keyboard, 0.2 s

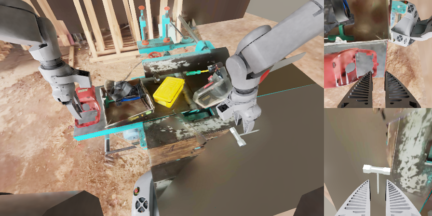R 350 523 277, 38 92 -9, -26 20 94, 42. L -385 488 334, -12 98 -14, 30 -10 -95, 35. Base. Head 0 55. Camera 599, -1 80 59, 100 2 0

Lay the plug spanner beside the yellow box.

R> d12 f24 s3
